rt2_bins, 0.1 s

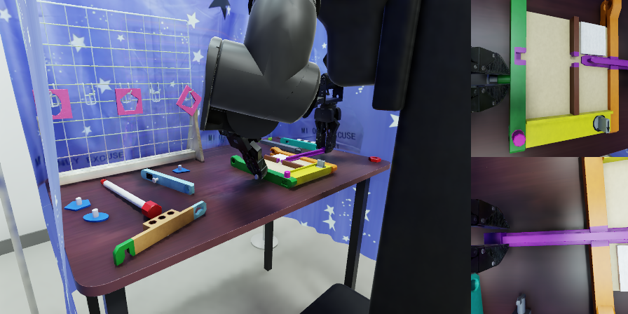R 237 -266 36, 2 -6 -100, 100 -7 2, 22. L 208 87 25, 1 -49 -87, -100 0 -1, 15. Camera -332 594 281, 76 -59 -27, -61 -79 -1

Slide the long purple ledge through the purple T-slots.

0 128 127 128 128 128 128 255 128 128 128 128 128 128 255
